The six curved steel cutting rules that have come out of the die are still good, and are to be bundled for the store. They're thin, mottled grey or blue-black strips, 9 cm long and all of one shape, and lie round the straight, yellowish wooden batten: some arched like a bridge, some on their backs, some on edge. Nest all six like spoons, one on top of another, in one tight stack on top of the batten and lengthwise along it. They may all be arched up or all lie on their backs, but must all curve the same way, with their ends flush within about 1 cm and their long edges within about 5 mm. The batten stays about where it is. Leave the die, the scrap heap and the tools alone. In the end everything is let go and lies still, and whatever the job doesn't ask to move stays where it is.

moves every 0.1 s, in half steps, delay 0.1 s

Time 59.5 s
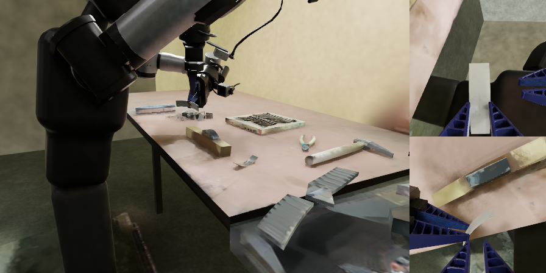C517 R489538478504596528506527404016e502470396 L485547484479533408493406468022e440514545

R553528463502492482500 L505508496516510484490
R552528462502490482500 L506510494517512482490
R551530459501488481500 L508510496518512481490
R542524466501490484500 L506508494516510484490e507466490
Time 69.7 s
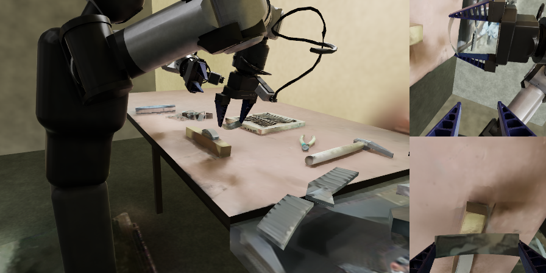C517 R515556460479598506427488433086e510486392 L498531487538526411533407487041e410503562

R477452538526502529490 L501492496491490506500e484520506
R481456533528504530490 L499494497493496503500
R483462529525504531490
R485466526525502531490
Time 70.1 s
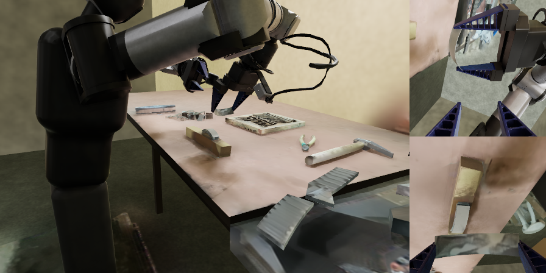C517 R510548467460589523429486431086e511489391 L498530487541523412537407493041e408505563

R486470524526502529490
R486474522525504531490
R489476519525504531490
R491478518525502531490e505522496
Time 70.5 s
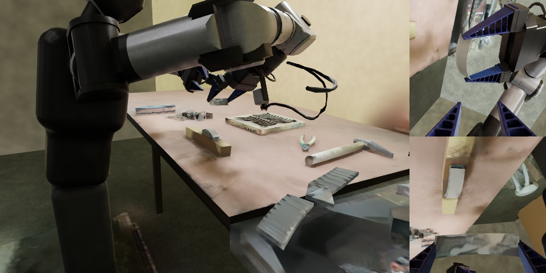C517 R506541471442572538431483429086e513495390 L498530487541523412537407493041e408505563

R489480517525502531490e506524499
R494488513523504527490
R497492508515502517490
R497492508513502516490
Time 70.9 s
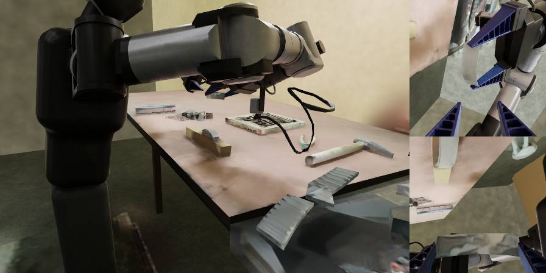C517 R504538474430551550434481427086e514501389 L498530487541523412537407493041e408505563

R494486508517500521490
R497492505516500520490
R497490508516502520490
R496490507517502521490
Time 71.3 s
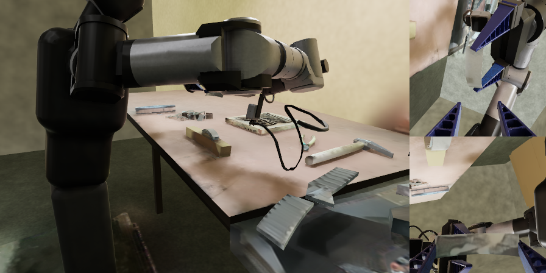C517 R504535476424535555436481425086e514506390 L498530487541523412537407493041e408505563

R497494505515502517490
R498494503510500514490
R498492503511500512490
R501496503507500507490
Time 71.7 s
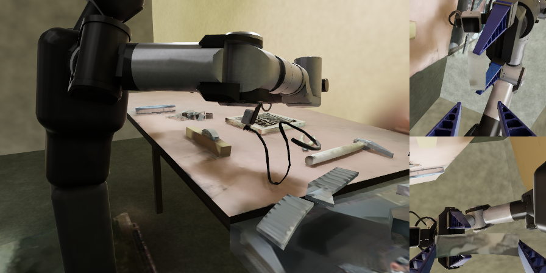C517 R503534477421519559438481424086e514512390 L498530487541523412537407493041e408505563

hold
hold
hold
hold
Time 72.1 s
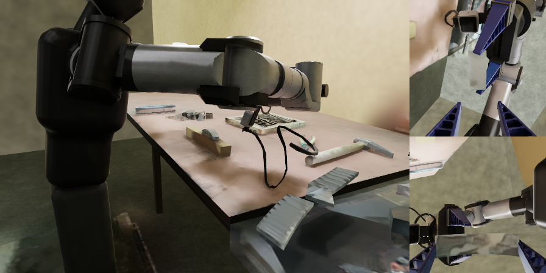C517 R503534477421518559439480424086e514513391 L498530487541523412537407493041e408505563

L504502491
L508506484
L513510470
L518512462500498500500
L515512462
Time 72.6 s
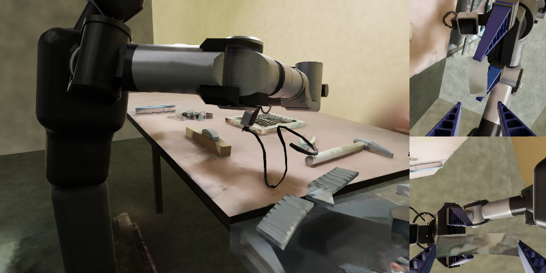C517 R503534477421518559439480424086e514513391 L500531483542522412537407494041e410506562

L512510467
L508508477
L504506483
L503504492502500501460
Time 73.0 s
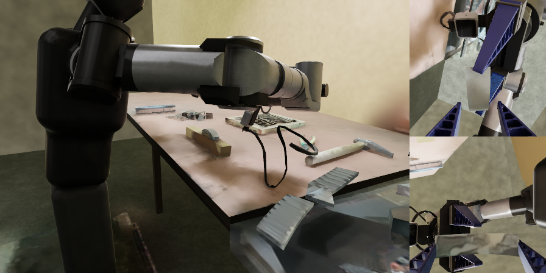C517 R503534477421518559439481423086e514513391 L503533477542522412537407495041e414507561

L501502496502500501460
L500502500501500498473e499510502
L500502500501500498479e499512502
L500500500500500500479
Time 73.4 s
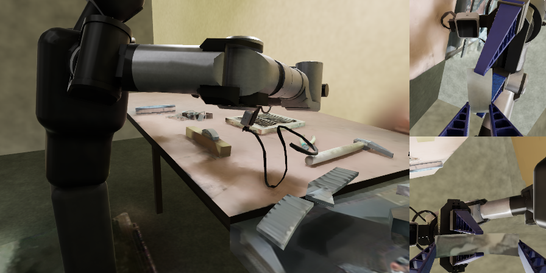C517 R503534477421518559439481424086e514513391 L503533477542522412538407494022e414508561

L500500500500500500479
R499500502500500500519
R499500502500500500519
R500500500500500500515
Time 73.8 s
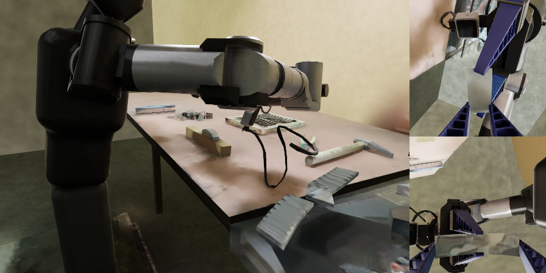C517 R503534477421518559439481423101e514513391 L503533477542522412537407494022e414508561

hold
hold
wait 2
R505500496 L491498506
R510498492 L484494513
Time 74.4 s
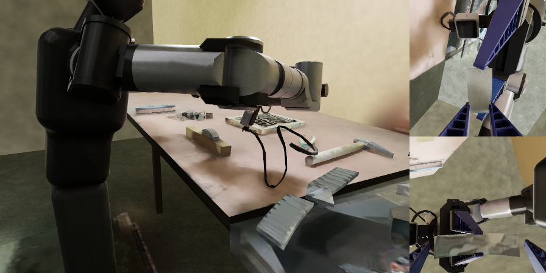C517 R503534477421518559439481423103e514513391 L503533477542522412537407494022e413508561

R514496490 L475496527502494508490
R515496488 L471500533504490515490
R515496488 L473512533507484522490
R514498490 L477520531508480527490
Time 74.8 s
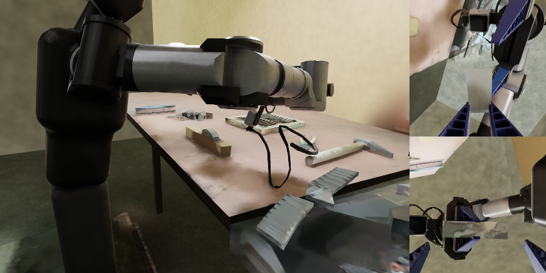C517 R506533475421518559439481423103e515513392 L498533482545528415545411495022e407504563

R508500496 L477526528507480529490
L480528527507480529490
L481536526509478530490
L482540524509478530490
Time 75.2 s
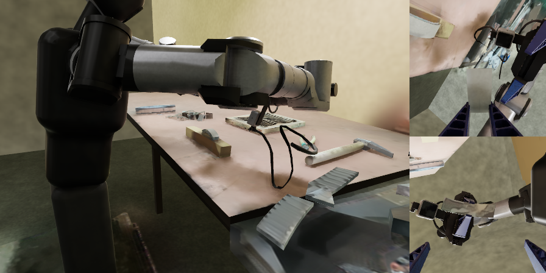C517 R507533474421518559438481424103e515513392 L494539488550542424565424500022e400496563

L485542512507480529490
L491544503507478529490
L496540492508478532490
L500534486508480532490
